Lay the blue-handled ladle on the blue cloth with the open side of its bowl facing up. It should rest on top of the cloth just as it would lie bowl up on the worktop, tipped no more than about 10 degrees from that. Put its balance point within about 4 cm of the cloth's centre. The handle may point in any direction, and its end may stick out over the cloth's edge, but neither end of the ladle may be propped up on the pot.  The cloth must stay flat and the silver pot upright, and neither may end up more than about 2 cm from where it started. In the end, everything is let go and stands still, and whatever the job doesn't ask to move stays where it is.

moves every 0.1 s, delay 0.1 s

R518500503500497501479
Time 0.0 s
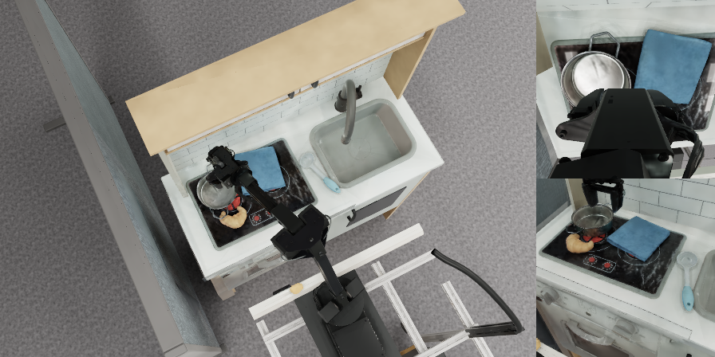C572 R481820354507600500409506460050

R540504507499495500479
R559505510498491501488
R572506514498489503500
R576508514498489503500
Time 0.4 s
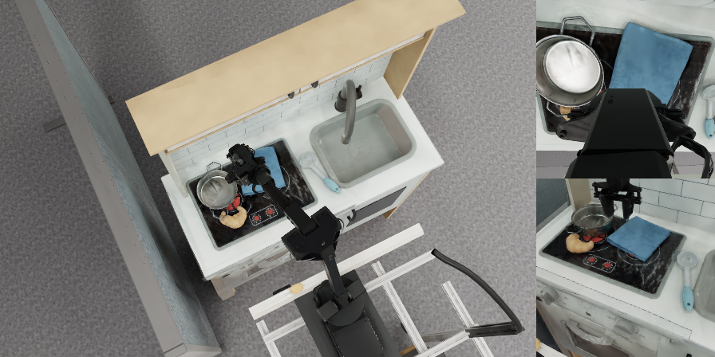C572 R495822357505600501416505447029

R575510513499489503500
R572515511499491503500
R570518509498493502500
R553520506498497501500
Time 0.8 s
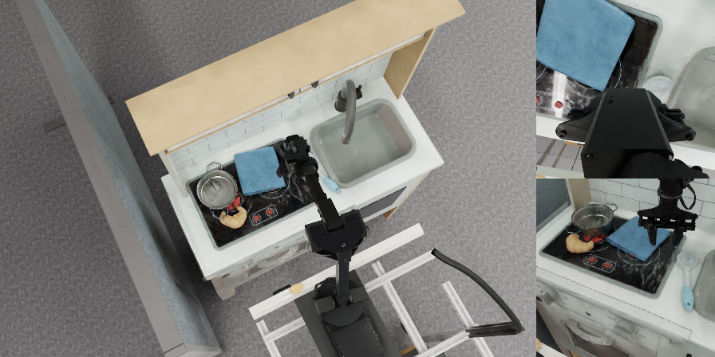C572 R521825363500600502428502431029

R537524503
R520517499
R509511495497501500500
R504506496
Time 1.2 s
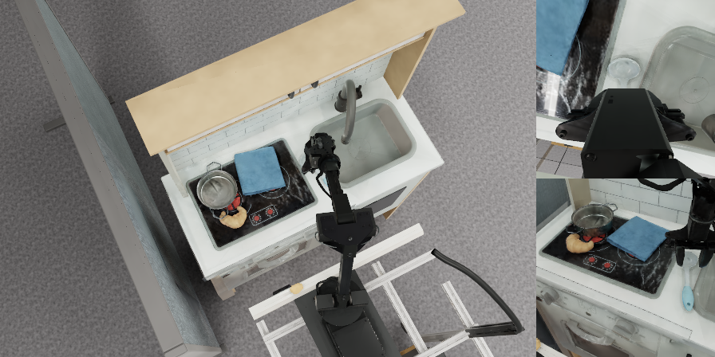C572 R533829366500600504428503430029

R504506496
R504505497
R504505497
R503504497
R502503498
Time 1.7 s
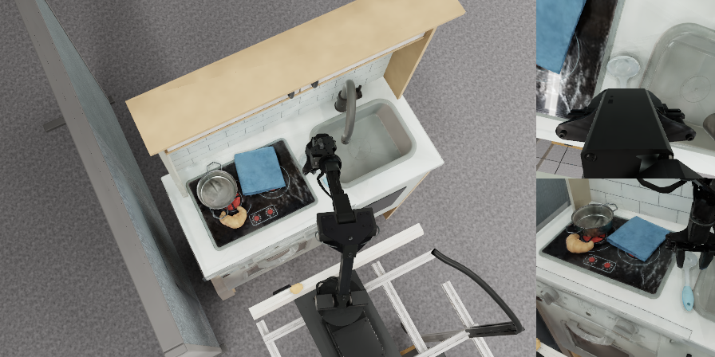C572 R533830365500600503428502431029

R501501499
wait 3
R501509499
R502517500
R501518499
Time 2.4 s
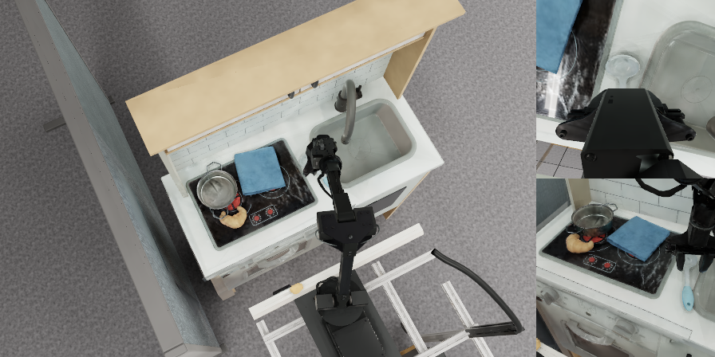C572 R534832365500600503428502430029

R501515498
R500510499499500500494
R500508500499500500494
R500507499499500500473
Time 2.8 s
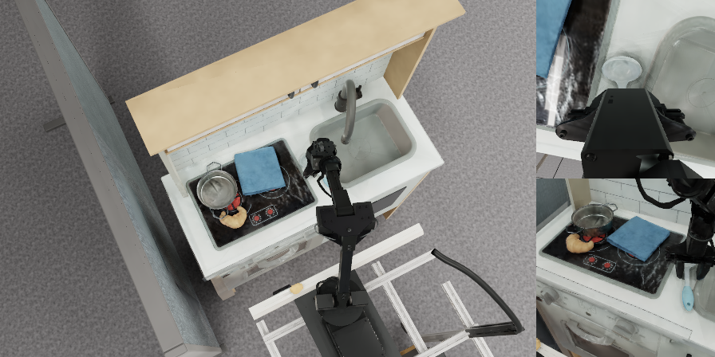C572 R534836365499600503428502431025

R501505499499500500476
R501503499499500500486
R501503499499499499486
R501503499500499499486
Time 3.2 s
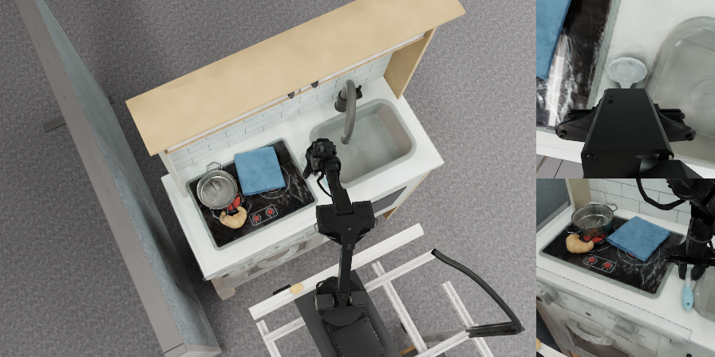C572 R534837365499600503428501431015

R501503499
R501503499
R500502500
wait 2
R501502500
hold
R500490499
R500479500
R484471501499500501490
R469465503499500503490
R455470508499500505490
R441477509499499506490
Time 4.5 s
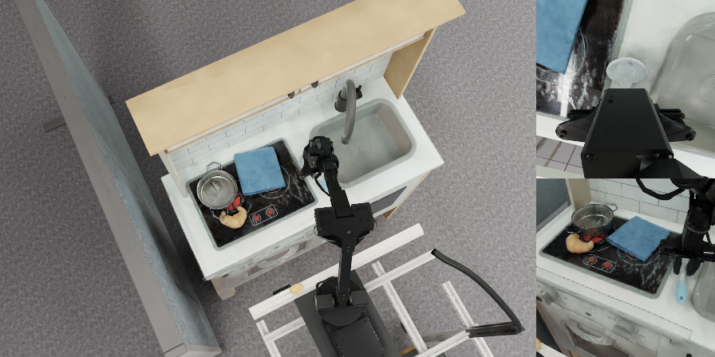C572 R529832363498600495427495432015

R436488506498498506490
R437492505498498505490
R446501502498498503490
R453504502
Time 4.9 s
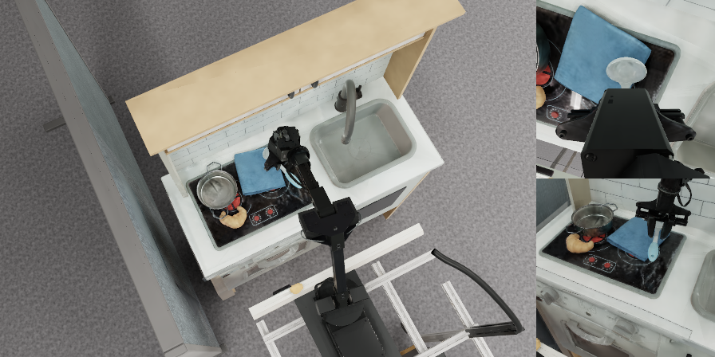C572 R507828366490599492428488432015

R468506501
R478507501
R488504501
R492502502
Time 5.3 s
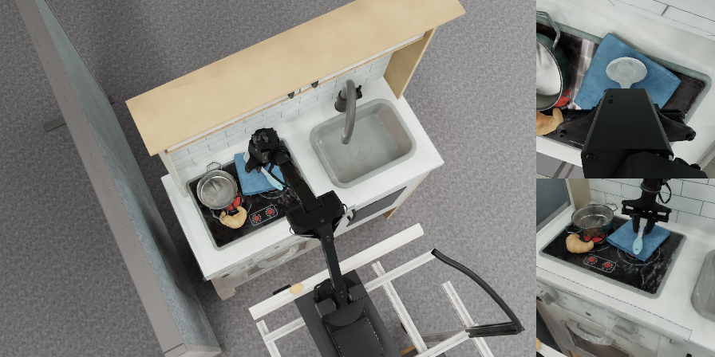C572 R498832366491599490429486431015

R493497502
R494495502
R494494501
R494493501
R494494501
R494494501
R495495501
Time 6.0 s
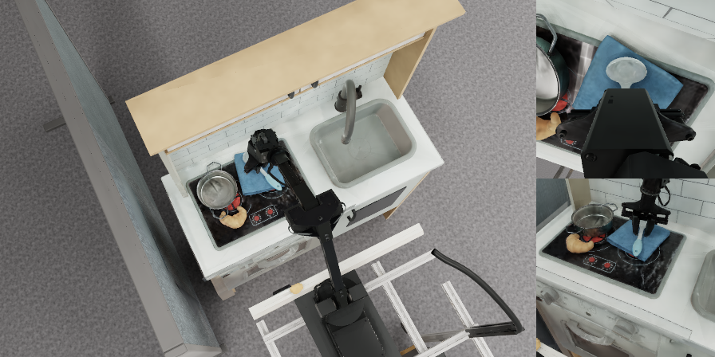C572 R497833366490599491429486431015

R496496501
R499496501
R499498501
hold
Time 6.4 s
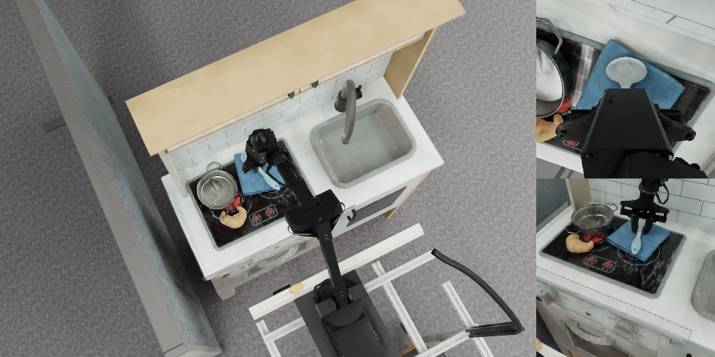C572 R496833366490599491429487431015

R500500500499501500515
R501500500499501500515
R500499500500500501512
hold
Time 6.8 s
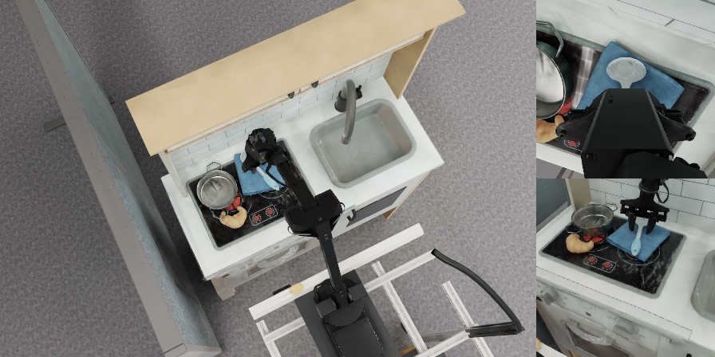C572 R496833366489599492428486432027

hold
hold
hold
R502486498500500500521
R502471497500500500521
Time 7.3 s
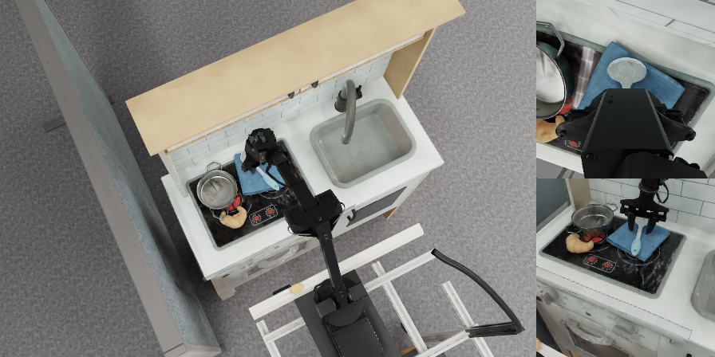C572 R496833366489599491428486432033

R504469493500500500512
R506470492
R505483494
R504494497
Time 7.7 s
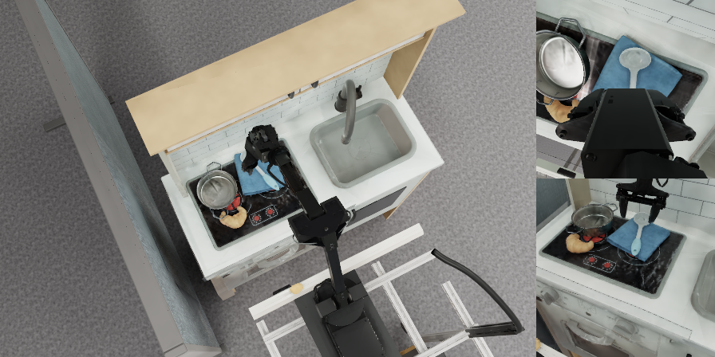C572 R496822364488599491429485431049

R503500497
R503500498
R503501498
R502500499
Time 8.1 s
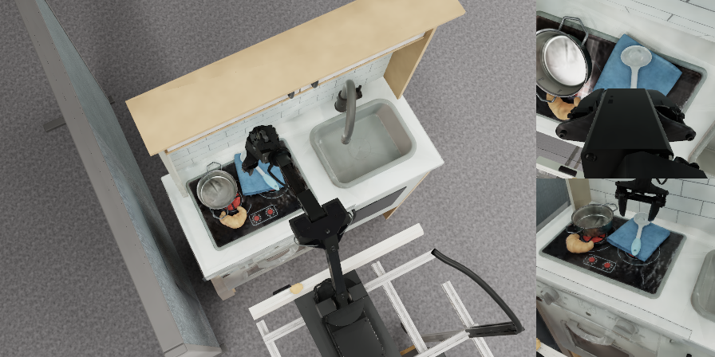C572 R496822363488599491429485431049

R502500499
hold
hold
hold
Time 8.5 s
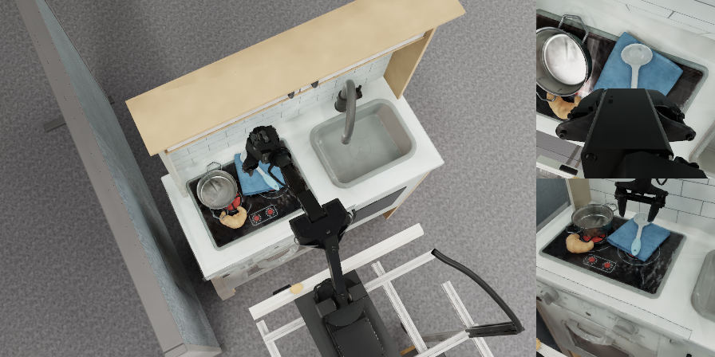C572 R496822363488599491429485431049

hold
hold
hold
hold
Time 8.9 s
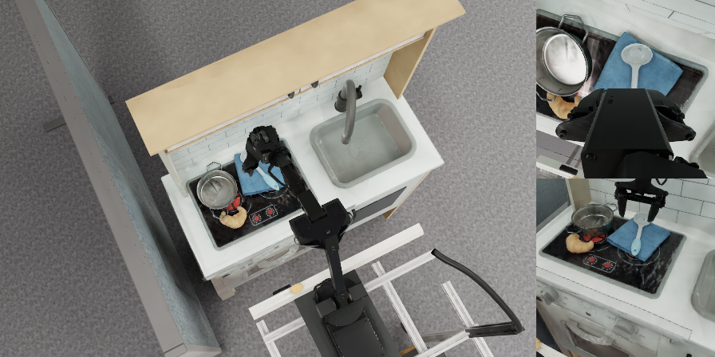C572 R496822363488599491429485431049

hold
hold
hold
hold
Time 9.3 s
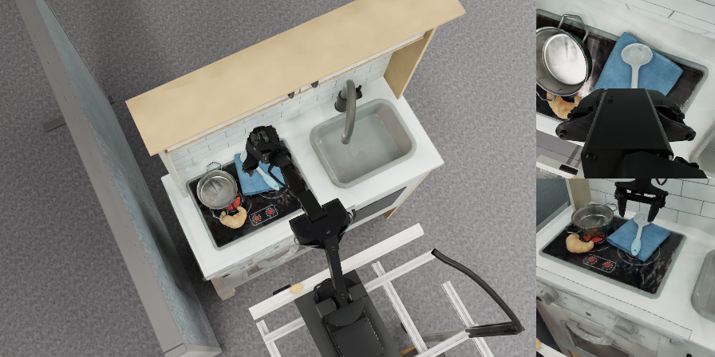C572 R496822363488599490429485431049

hold
hold
hold
hold
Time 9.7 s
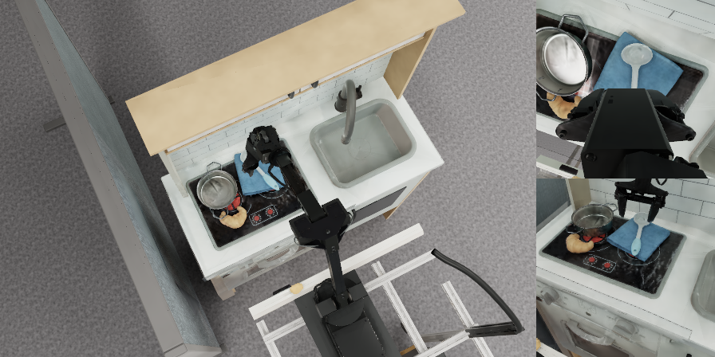C572 R496822363488599490429485431049

done
